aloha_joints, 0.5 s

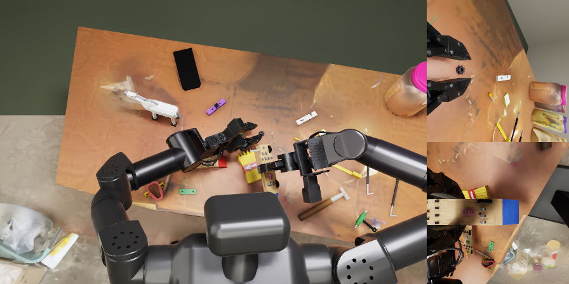R joints -102 -71 116 -126 39 -37 33, 306 -130 182, 8 47 -88, -24 87 44, 46. L joints -50 27 -83 -84 49 12 0, 483 -124 61, 41 -75 -51, -88 -48 -1, 35. Camera 13 58 1315, 32 -1 -95, -1 -100 1
[-0.866, 0.463, -1.455, -1.458, 0.862, 0.215, 0.000, 0.34, -1.779, -1.231, 2.027, -2.198, 0.674, -0.649, 0.571, 0.45]

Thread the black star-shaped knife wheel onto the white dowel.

[-0.838, 0.465, -1.448, -1.448, 0.850, 0.179, 0.005, 0.35, -1.779, -1.231, 2.027, -2.198, 0.674, -0.649, 0.571, 0.00]
